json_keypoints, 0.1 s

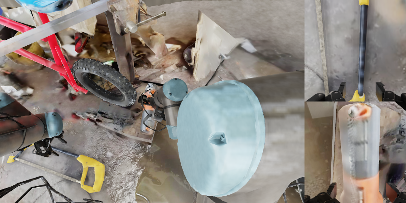R 487 15 89, 29 28 -91, 15 93 33, 87. L 285 410 74, -21 -28 -94, 96 -26 -14, 56. Camera 79 -2 850, 50 1 -87, 1 -100 -1
{"right": {"points": [451.7, -19.1, 198.7, 478.9, -35.5, 71.1, 494.5, 64.6, 106.8]}, "left": {"points": [311.0, 443.2, 186.2, 321.7, 400.0, 68.4, 248.9, 419.9, 79.1]}}

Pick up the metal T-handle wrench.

{"right": {"points": [444.3, -26.2, 217.9, 470.9, -42.8, 90.3, 486.7, 57.3, 125.7]}, "left": {"points": [310.9, 443.1, 186.1, 321.3, 400.1, 68.3, 249.1, 419.8, 79.0]}}
